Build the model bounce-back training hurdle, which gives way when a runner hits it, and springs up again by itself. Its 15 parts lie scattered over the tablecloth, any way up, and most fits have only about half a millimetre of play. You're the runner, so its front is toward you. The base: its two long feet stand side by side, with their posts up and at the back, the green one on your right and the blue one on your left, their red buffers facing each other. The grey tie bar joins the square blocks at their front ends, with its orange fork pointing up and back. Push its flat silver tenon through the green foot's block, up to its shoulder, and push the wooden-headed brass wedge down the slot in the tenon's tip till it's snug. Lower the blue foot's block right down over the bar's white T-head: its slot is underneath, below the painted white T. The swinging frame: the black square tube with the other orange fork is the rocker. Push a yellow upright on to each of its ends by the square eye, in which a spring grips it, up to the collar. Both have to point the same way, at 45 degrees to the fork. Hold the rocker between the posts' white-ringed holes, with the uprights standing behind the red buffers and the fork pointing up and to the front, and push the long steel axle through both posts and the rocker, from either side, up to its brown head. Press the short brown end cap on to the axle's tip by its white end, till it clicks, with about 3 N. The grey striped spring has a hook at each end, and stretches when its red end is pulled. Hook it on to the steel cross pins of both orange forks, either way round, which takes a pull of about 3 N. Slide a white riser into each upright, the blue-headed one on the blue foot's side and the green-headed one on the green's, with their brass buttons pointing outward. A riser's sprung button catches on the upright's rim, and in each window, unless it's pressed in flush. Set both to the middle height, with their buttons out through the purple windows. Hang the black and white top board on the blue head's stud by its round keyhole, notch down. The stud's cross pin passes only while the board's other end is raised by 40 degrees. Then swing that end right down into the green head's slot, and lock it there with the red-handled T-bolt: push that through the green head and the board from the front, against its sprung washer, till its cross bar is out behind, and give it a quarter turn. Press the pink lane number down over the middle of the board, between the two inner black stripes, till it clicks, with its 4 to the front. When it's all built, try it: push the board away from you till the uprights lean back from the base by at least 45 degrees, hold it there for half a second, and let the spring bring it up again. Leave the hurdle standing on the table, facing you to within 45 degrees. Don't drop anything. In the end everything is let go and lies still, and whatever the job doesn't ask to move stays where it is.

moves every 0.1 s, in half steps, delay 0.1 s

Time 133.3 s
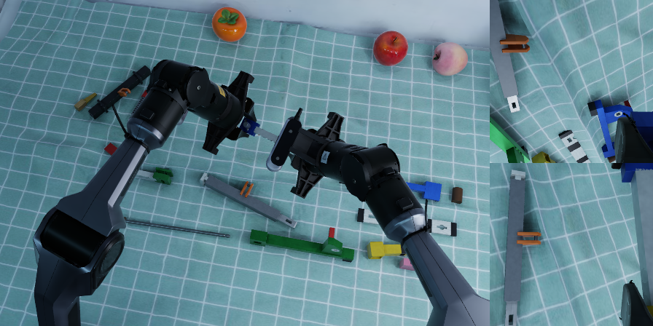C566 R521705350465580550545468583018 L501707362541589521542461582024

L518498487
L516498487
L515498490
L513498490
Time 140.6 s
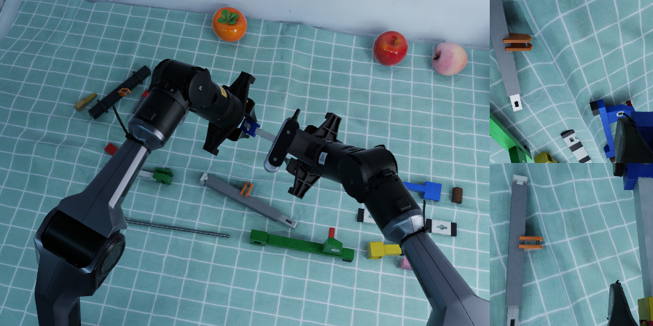C566 R520705350465579550545467583033 L501706362540589521543462582024

R513494494498500500500
R517492495
R515496495
R510498496
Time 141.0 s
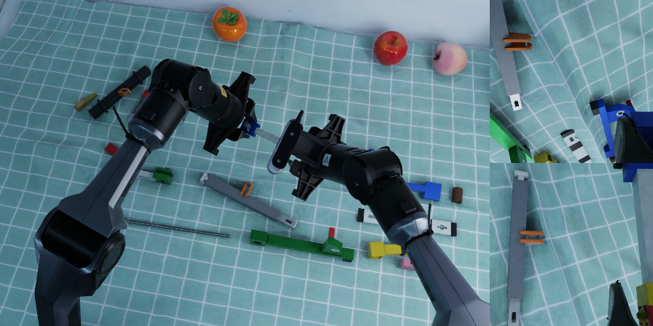C566 R521704349465579550545467583033 L501706362540589521542462582024

R504500499
hold
hold
hold
hold
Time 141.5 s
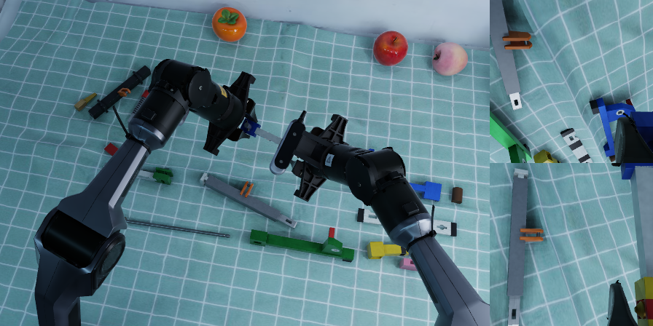C566 R522704348465579550545468583033 L501706362540589521542462582024

hold
hold
hold
R496500503503500504500
R495500505505500505500
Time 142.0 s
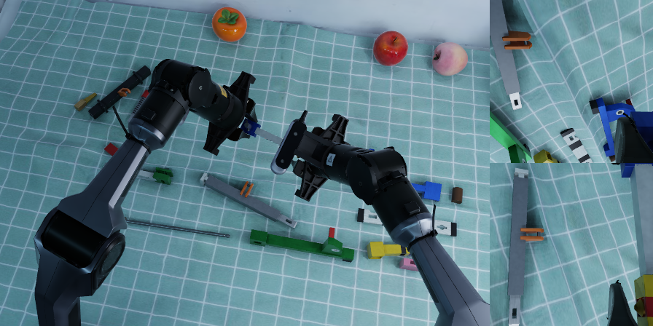C566 R522704348465580549545468584033 L501706362540589521542462582024

R495500505505500505500
R497496507505500503500
R499494506
R501494504
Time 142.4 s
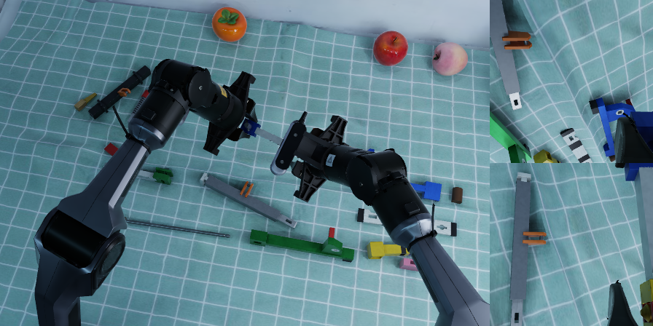C566 R521705348463579549545469584033 L501706362540589521542461582024

R499494504
R499496504
R501496504
R500496502
